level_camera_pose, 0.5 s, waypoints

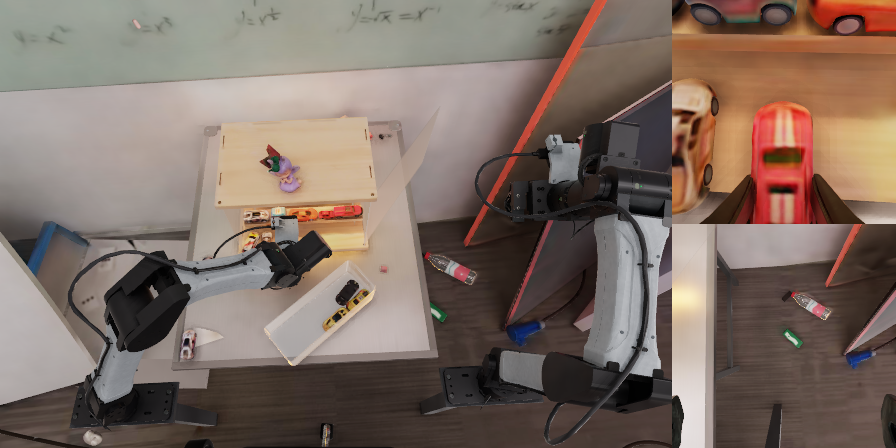R 371 635 387, -2 88 48, 100 0 4, 98. L -114 925 422, -12 77 63, 99 4 13, 27. Camera 956, 1 88 47, 100 -1 0
R593659347498588548600500504098 L472731355488577563599504513027

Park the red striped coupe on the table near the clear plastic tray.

L450723326500579562600496504017
